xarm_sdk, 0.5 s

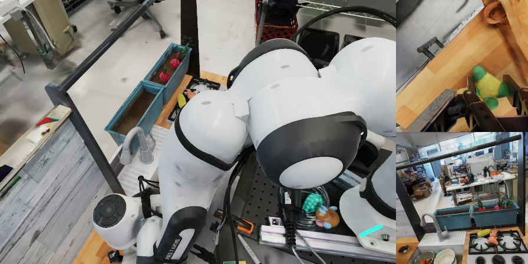R 531 306 141, -1 0 -100, 64 77 0, 40. Camera 286 422 1017, 25 -55 -80, -91 -41 0
arm.set_servo_cartesian([530.8, 306.4, 140.5, -179.9, -0.4, 140.4])
arm.set_gripper_position(382)

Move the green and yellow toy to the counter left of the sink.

arm.set_servo_cartesian([532.7, 307.2, 137.5, -179.8, -0.2, 140.1])
arm.set_gripper_position(0)
